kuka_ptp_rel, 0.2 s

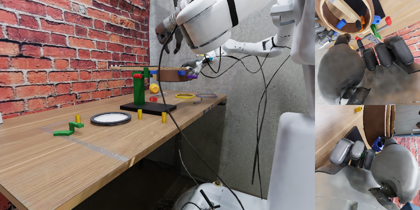R joints -65 -65 -6 -131 78 -35 -6, 447 -74 211, -10 98 -16, -58 7 81, 15, tips -61 -150 226, -59 -174 226, -30 -140 134, -6 -137 139, 10 -146 127. L joints 24 49 48 -156 59 60 -62, 445 31 303, 9 -26 -96, 99 8 7, 21, tips -58 155 217, -56 185 217, -28 153 120, -7 157 116, 12 161 110. Camera 28 820 242, 52 -83 -22, -85 -53 0

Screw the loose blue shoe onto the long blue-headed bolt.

R: PTP_REL {A1 3.32, A2 0.08, A3 -1.01, A4 0.63, A5 4.31, A6 -4.05, A7 -2.14}
R: GRIP(0.0)
L: GRIP(24.0)
